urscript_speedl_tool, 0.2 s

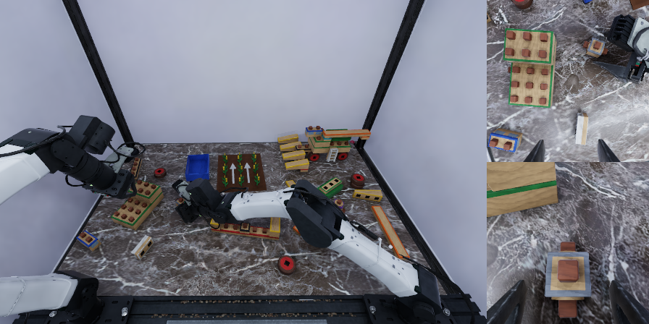R -221 633 514, -68 51 52, 60 -1 80, 65. L -328 453 415, 11 91 39, 96 0 -27, 43. Camera 660, -1 65 76, 100 1 0

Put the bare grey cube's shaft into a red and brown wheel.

speedl(in_tool([0.000, 0.000, 0.000, 0.00, 0.00, 0.00]), a=5) # right
rq_move(191) # right
speedl(in_tool([0.000, 0.000, 0.000, 0.00, 0.00, 0.00]), a=5) # left
rq_move(137) # left
